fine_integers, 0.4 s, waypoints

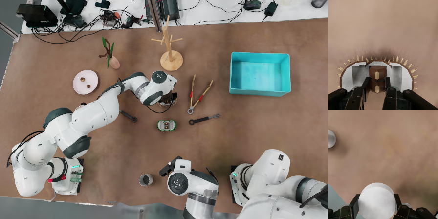R -25 -194 167, 0 0 -100, 65 -76 0, 60. L 429 -77 38, 0 1 -100, 19 -98 0, 29. Camera 31 -244 1247, 27 15 -95, 4 -99 -14
-2490,-19432,16715,-29431,-10877,59,6032,42930,-7689,3811,-31229,-2931,-57,2946

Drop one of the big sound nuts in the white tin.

-2493,-19409,16687,-29556,-10727,65,2019,42888,-7596,6193,-31242,-2997,110,0
